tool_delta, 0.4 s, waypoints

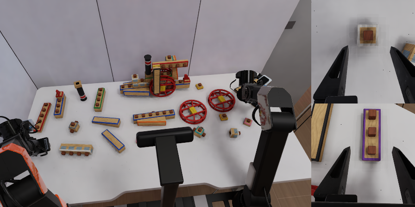R 474 774 649, 62 64 45, 58 1 -81, 55. L -453 773 393, -16 87 47, 95 0 31, 55. Camera 830, 0 78 62, 100 0 0

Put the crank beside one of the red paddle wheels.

R495501521498500500499 L500500501500500500499
